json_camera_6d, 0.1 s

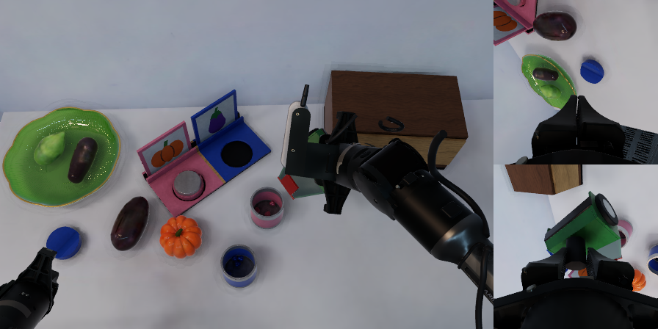R 117 -10 701, -17 -10 98, -13 99 8, 24. L -301 169 679, -7 -18 98, -40 91 13, 0. Camera 855, -2 -49 -87
{"right": {"position": [0.117, -0.010, 0.701], "rotation": [0.977, 0.109, 0.185, -0.125, 0.989, 0.078], "gripper": 0.024}, "left": {"position": [-0.301, 0.169, 0.679], "rotation": [0.915, 0.379, 0.135, -0.396, 0.908, 0.134], "gripper": 0.000}}

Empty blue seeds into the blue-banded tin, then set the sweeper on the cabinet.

{"right": {"position": [0.163, -0.043, 0.717], "rotation": [0.862, 0.490, 0.130, -0.496, 0.868, 0.012], "gripper": 0.009}, "left": {"position": [-0.308, 0.168, 0.672], "rotation": [0.909, 0.384, 0.161, -0.404, 0.907, 0.121], "gripper": 0.000}}
